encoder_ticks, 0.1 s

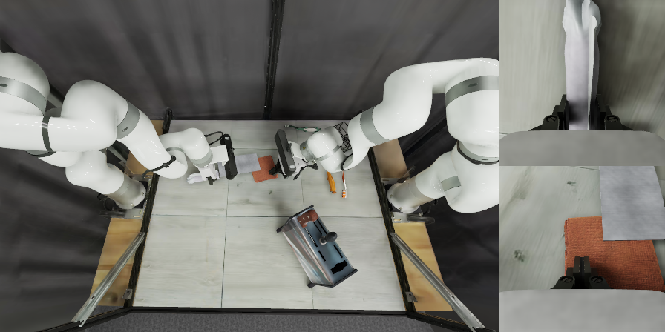R joints 2 23 -13 48 123 27 -141, 105 -32 24, -15 66 -74, 98 22 0, 0. L joints 17 1 -3 19 -8 14 9, 89 221 19, 2 -7 -100, 98 21 0, 27. Camera -276 66 880, 43 0 -90, 1 -100 0
2065,2313,1900,2598,3453,2355,438,0,2238,2058,2009,2265,1958,2206,2150,27

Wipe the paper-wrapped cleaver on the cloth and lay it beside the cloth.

2066,2314,1900,2597,3450,2353,441,0,2234,2002,2007,2201,1947,2202,2155,0
